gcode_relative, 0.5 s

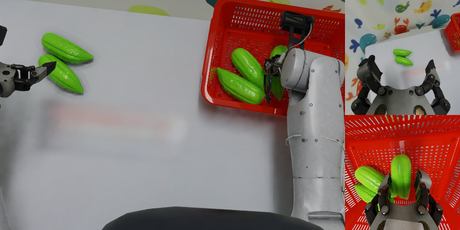R 544 -210 29, 37 3 -93, -11 -99 -8, 64. L 456 339 234, 79 -22 -57, -26 -96 2, 121. Camera 193 22 1033, 20 2 -98, 9 -100 0

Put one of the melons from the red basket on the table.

T1 G91 G1 X0.2 Y-0.2 Z-0.3 A-0.2 B0.0 C0.0 S10.5
